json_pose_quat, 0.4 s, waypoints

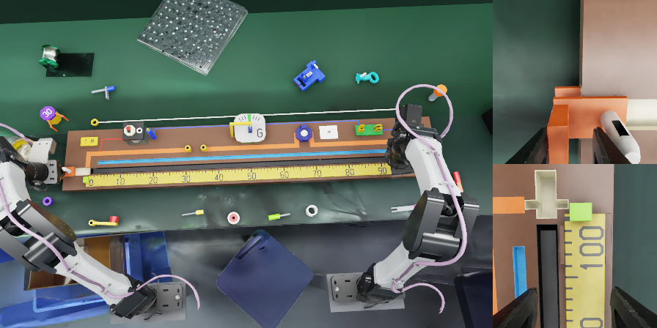R 348 -445 74, 0 -34 -94, -100 1 -1, 48. L 370 582 54, 22 -5 -97, -1 -100 5, 26. Camera 81 24 1084, 27 -1 -96, -5 -100 0
{"right": {"position": [0.348, -0.445, 0.074], "rotation": [0.122, 0.692, -0.700, 0.125], "gripper": 0.048}, "left": {"position": [0.370, 0.582, 0.054], "rotation": [0.024, 0.993, 0.000, 0.113], "gripper": 0.026}}

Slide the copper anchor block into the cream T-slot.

{"right": {"position": [0.349, -0.445, 0.074]}, "left": {"position": [0.369, 0.594, 0.091], "rotation": [-0.002, 0.992, -0.003, 0.127], "gripper": 0.027}}
